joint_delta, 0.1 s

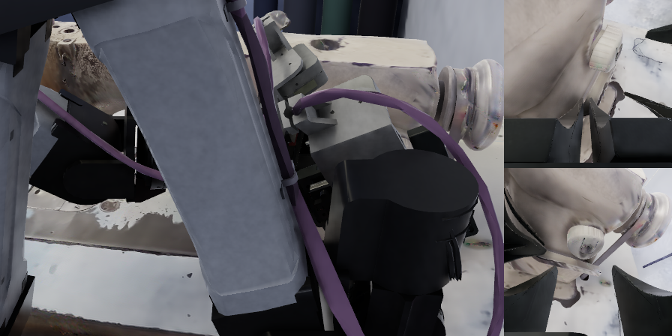R joints -81 107 34 74 -81 -29, 213 -504 131, 100 -1 0, -1 -87 49, 64. L joints -69 143 103 32 -4 0, 257 -452 101, 41 -90 -15, -91 -42 0, 7. Camera -191 -429 421, 82 12 -57, 14 -99 1

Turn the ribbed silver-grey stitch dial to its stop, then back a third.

R500500500500500500499 L500518482508500499499
